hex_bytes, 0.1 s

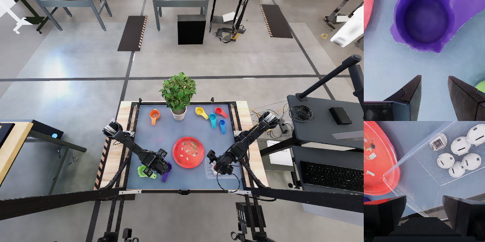R 216 913 95, -38 90 -21, 77 18 -61, 52. L -168 942 112, 7 100 1, -58 5 -81, 26. Camera 1035, 0 90 43, 100 0 0

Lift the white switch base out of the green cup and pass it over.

7F57CB80F8277B88745A37E38367FF7F37E0829AD0
